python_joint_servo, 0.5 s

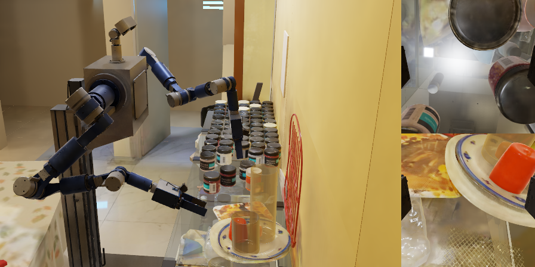R joints -138 70 120 -145 33 34 -14, 386 -396 81, 93 0 -38, 11 -96 27, 86. L joints -141 -128 124 -51 0 107 -55, 500 26 122, 14 2 -99, 10 -99 0, 86. Camera 520 -1712 836, -10 93 -34, 99 11 0
right.servo_j([-2.412, 1.213, 2.086, -2.535, 0.578, 0.598, -0.243])
right.gripper.move(0.086)
left.servo_j([-2.467, -2.242, 2.168, -0.886, -0.003, 1.864, -0.965])
left.gripper.move(0.086)

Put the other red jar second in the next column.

left.servo_j([-2.459, -2.344, 2.280, -0.800, -0.073, 1.797, -0.846])
